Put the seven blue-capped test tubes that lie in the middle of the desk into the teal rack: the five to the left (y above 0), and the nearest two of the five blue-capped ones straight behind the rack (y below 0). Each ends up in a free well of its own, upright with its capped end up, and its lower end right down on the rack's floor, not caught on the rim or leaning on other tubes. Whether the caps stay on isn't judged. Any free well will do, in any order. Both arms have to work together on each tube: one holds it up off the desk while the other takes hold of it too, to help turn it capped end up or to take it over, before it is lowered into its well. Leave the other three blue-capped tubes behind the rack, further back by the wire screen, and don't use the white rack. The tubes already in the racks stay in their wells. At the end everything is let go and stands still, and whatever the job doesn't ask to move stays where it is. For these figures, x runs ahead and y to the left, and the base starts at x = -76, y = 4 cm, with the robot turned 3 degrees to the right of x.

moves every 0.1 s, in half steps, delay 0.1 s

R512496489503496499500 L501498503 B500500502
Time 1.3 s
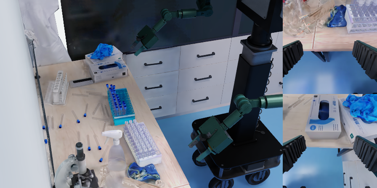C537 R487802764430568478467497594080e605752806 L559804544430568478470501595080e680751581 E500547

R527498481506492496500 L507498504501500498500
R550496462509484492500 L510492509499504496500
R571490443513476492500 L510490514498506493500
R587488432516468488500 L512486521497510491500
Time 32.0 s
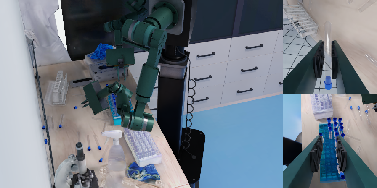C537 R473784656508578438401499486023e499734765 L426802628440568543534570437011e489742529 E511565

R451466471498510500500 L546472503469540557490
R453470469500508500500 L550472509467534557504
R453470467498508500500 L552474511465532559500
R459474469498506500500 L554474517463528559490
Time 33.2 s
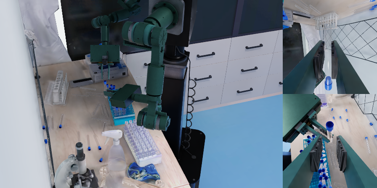C537 R454772643501576435400499497023e490723750 L453788637417522551448500415011e504746535 E511565

hold
L500498500500500500504
hold
R502506496 L500500500500500500490
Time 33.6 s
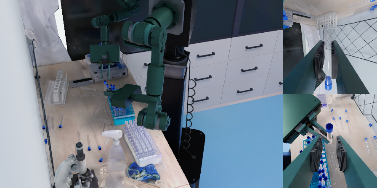C537 R454771643501576435400499497023e490723750 L453788637417522551448500415011e504746535 E511565

R502512492
R502526486502500498500 L500500500500500500504
R503536476
R501528478 L500500500500500500490
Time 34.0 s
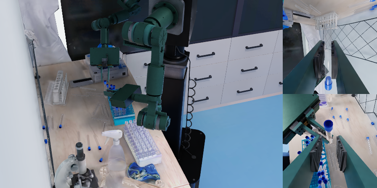C537 R454776641502577436400500497023e490722748 L453788637417522551448500415011e504746535 E511565

R502518482
R502508490 L500500500500500500504
Re492492500
Re492492504 L500500500500500500490
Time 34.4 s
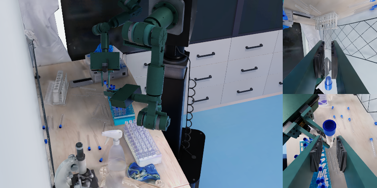C537 R454780638502577436400500497023e491722745 L453788637417522551448500415011e504746535 E511565

hold
L500500500500500500504
hold
L500500500500500500490
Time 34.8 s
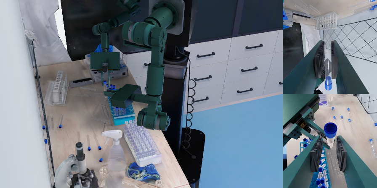C537 R454779638502577436400500497023e491721745 L453788637417522551448500415011e504746535 E511565

R500500500500500500484
R500500500500500500484 L500498500500500500504
R500500500500500500492
L500500498498500500490
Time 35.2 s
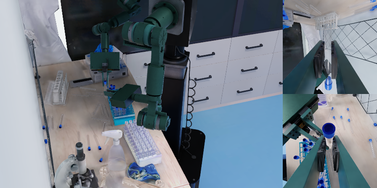C537 R454779638501577436400500497011e491721745 L454788637417522551448501415011e504746535 E511565

hold
L500500500498500500504
hold
L500500500500500500490
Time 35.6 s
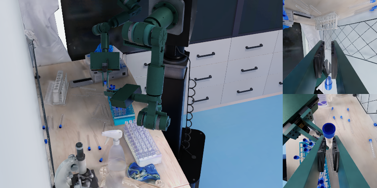C537 R454779638502577436400500497011e491721745 L454788637417522551448501414011e504745535 E511565

hold
L500500500500500500504
L504498498500500500538
L508498496500500500537
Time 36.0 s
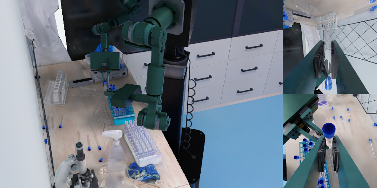C537 R454779638502577436400500497011e491721745 L454788637417522551448500415015e504745534 E511565

L528494481510498488528
L549488467515494478516
R500500502 L537502453527488459505
R502500502 L519514446537482443500
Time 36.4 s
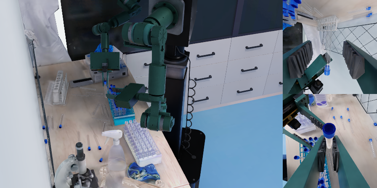C537 R454779638502577436400500498011e491721745 L461786632418528551451513414048e508743529 E511565

R510500506e492498512 L501522446535478441500
R516500510500498500490e492500518 L487524452535476441500
R520500516502496500490 L481526458535472443500
R526500519502494500490 L479526460531468443500
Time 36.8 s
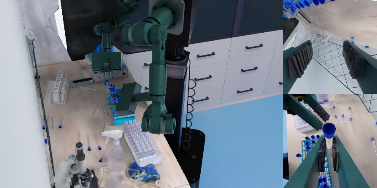C537 R457780639502577436400500496011e490722748 L460791621427549548480552417048e508737518 E511565

R533500523500492500490 L479526462529464443500
R539502527500494500490 L479524464529462445500
R543502531502492500490 L479524468527460445500
R547502533502490500490 L479526468523456445500
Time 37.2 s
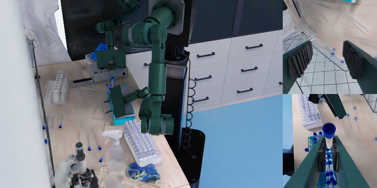C537 R464779644506577437400500491011e491725755 L455796613440568542527567431048e507733513 E511565

R549504533500490500490 L479526468521452448500
R549506533500490500490 L479526468519450450500
R539524527500490500490 L481528468515448452500
R528540521500490500490 L481528470513448452500
